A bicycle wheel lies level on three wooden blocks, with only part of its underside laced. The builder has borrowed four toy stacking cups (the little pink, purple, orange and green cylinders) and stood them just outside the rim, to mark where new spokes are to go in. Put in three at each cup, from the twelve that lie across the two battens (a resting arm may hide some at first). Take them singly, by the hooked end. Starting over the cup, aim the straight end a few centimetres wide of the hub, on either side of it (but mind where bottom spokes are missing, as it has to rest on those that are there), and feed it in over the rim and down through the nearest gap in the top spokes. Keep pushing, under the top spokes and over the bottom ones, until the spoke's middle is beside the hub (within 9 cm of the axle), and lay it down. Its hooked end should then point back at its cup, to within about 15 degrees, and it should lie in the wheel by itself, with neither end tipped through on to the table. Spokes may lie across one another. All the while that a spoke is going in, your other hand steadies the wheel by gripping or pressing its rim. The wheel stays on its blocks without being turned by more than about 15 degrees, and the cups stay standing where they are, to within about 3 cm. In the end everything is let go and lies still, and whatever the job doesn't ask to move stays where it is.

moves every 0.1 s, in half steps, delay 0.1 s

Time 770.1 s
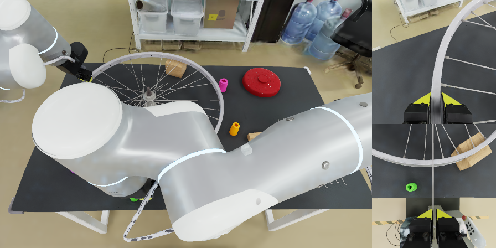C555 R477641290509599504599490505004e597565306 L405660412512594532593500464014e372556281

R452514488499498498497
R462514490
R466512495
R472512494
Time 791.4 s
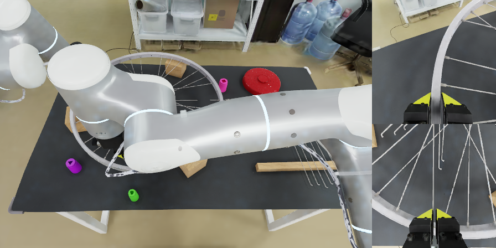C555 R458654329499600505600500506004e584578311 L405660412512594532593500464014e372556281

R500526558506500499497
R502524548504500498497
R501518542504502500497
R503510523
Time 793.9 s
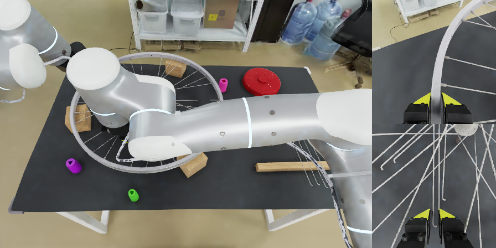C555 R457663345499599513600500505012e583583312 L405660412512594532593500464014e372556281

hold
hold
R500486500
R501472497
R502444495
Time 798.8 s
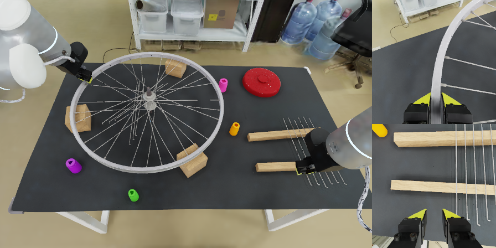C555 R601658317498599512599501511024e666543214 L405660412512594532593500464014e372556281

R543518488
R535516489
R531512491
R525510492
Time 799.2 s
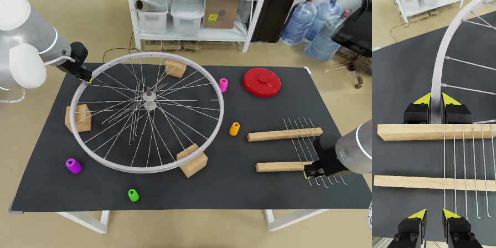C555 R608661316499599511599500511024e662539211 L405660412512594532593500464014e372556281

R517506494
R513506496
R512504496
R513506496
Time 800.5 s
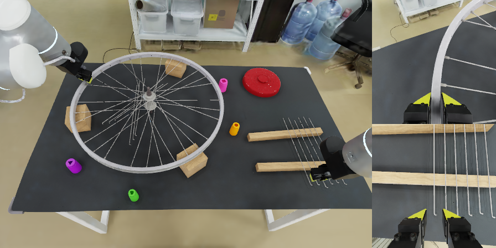C555 R613664315500599512599499510019e661538211 L405660412512594532593500464014e372556281

R500536504497502504493
R500532500
R501524502
R500520500
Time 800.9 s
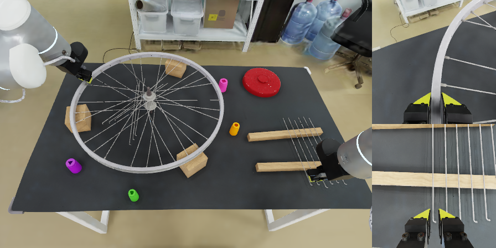C555 R613669316499599511600500510012e666543213 L405660412512594532593500464014e372556281

R498518501
R498516501
R498514501
R500510500
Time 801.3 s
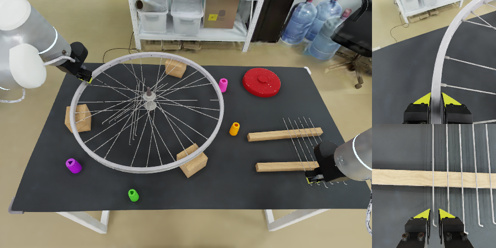C555 R613672316499599510600500510012e668545215 L405660412512594532593500464014e372556281

R500508500
R499502503500500500488
R498498501500500500488
R499496503
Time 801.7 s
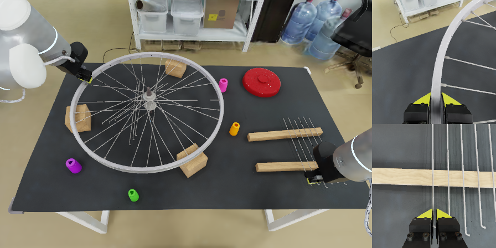C555 R613673315499599510600500509004e668546215 L405660412512594532593500464014e372556281

R499496503
R499496503
R499496503
hold
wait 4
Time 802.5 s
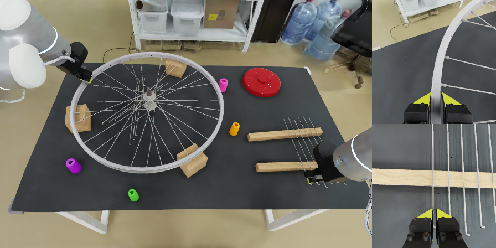C555 R613673316499599510600500510004e668545215 L405660412512594532593500464014e372556281

R500486500
R500472500
R495456509
R491448513
R467432541500490500497
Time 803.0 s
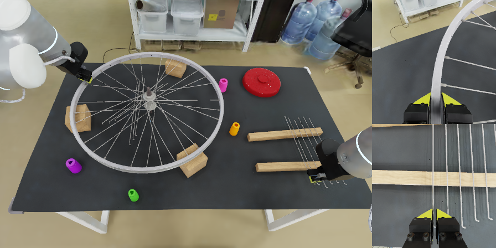C555 R612666316498600509600501509004e667544215 L405660412512594532593500464014e372556281

R444420563499482503497
R428420576500470509497
R433432567497462513497
R443446555495464513497
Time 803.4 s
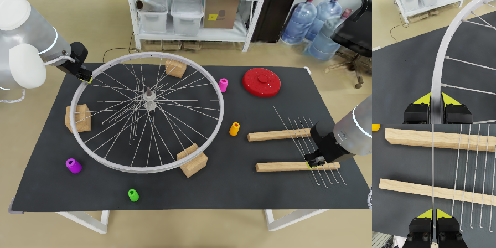C555 R604654324496600502596503528004e672551221 L405660412512594532593500464014e372556281

R450452552495466512497
R455460545495464512497
R456462542493464512497
R459468538492466511497
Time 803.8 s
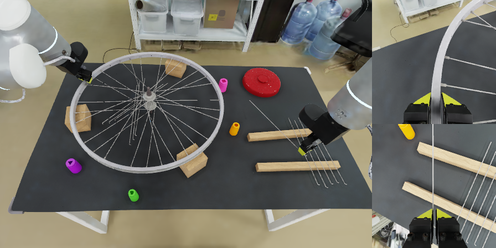C555 R597647331491599494585511552004e677562234 L405660412512594532593500464014e372556281

R457472544492464511497
R456480542492464511497
R456488542492468511497
R455496540490466512497
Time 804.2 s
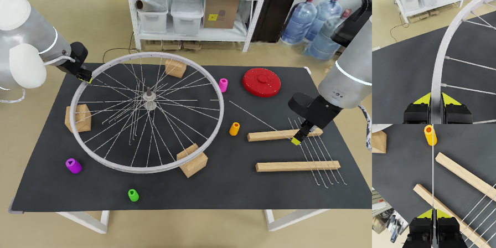C555 R591643338488598485568519571004e677571249 L405660412512594532593500464014e372556281

R453500541489464510497
R452500544489466510497
R452500542489466510497
R449502545491466509497
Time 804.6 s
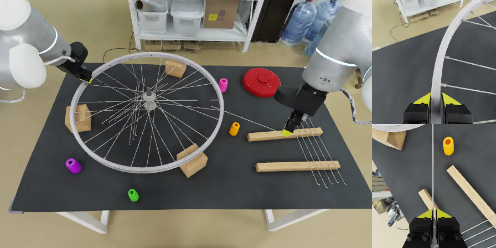C555 R584642344488596474546528584004e672578266 L405660412512594532593500464014e372556281

R444502550489466510497
R443504551490472507497
R445506547494480505497
R454508538496482504497
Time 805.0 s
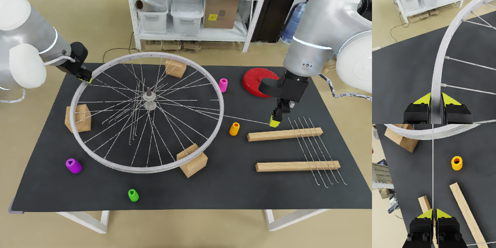C555 R575642353490594467526535590004e663583280 L405660412512594532593500464014e372556281

R465512528495490503497
R471514523496496502497
R479516517
R484514512498496501497
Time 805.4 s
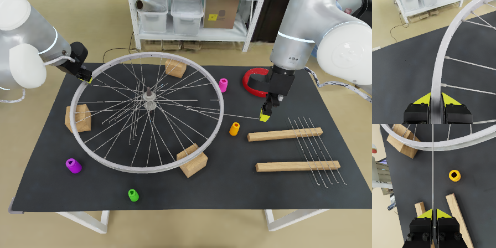C555 R570644358490593464521537591004e657586287 L405660412512594532593500464014e372556281

R488510508
R490510507
R490510507
R490512507
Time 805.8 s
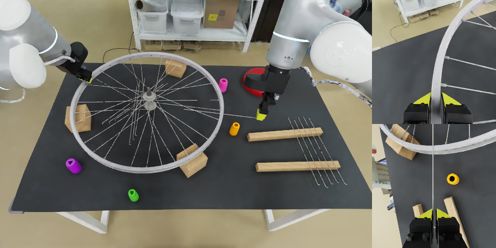C555 R569645359491593464519537591004e655587289 L405660412512594532593500464014e372556281

R490512507
R490512507
R491508504
R495506503
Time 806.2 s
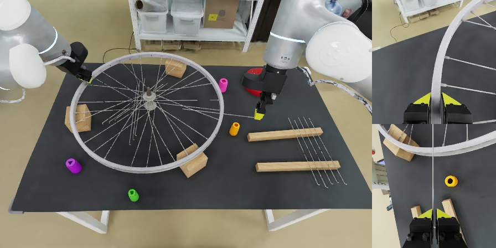C555 R567646361491593464519538591004e654587290 L405660412512594532593500464014e372556281

R498504501
R498504501
R497504499
R497504499
R497504499
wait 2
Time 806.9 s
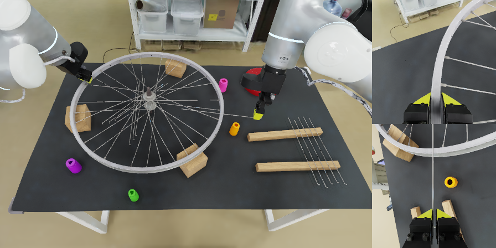C555 R567646361491593463519538591004e653587291 L405660412512594532593500464014e372556281

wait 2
R484510504506500495497
R468518507511500490497
R451524500509496491497
R447524502509496496497
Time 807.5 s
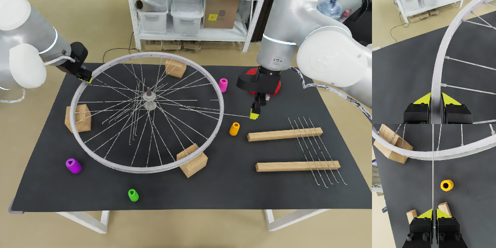C555 R562649363495595469522531593004e651588293 L405660412512594532593500464014e372556281

R437518504514496497497
R431512505517496498497
R444506499513494498497
R444508499513494498497
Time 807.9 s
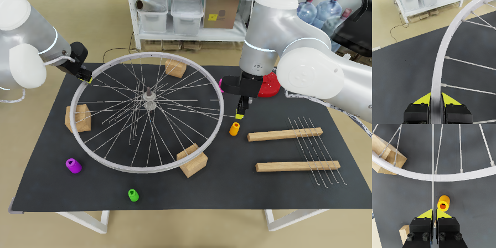C555 R550652364496598479520521596004e647589296 L405660412512594532593500464014e372556281

R435508508517496498497
R449508501511496499497
R447506497510496497497
R439504508516498496497
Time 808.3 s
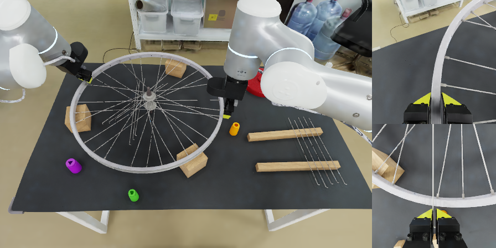C555 R541653367498599489521511597004e643589299 L405660412512594532593500464014e372556281

R449502501511496499497
R447512497510494502497
R443520511515498504497
R428524504509498505497
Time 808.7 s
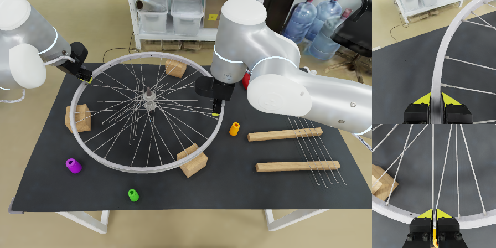C555 R529653369496600501519500598004e638590302 L405660412512594532593500464014e372556281

R426524499502496504497
R426516508500498504497
R426512512
R430512512500500504497
